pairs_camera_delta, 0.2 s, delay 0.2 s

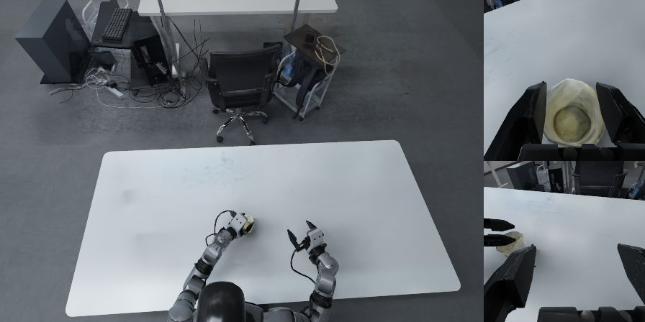R 220 258 978, -44 -60 67, 90 -34 29, 80. L 25 249 1077, 61 -34 71, 72 60 -33, 48. Camera 1150, 1 -49 -87

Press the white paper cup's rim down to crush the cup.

R: position x=+0 y=+0 z=+0 | L: position x=-1 y=+10 z=+16 rotation rx=-0.6 ry=-0.4 rz=+0.2 grip=-1
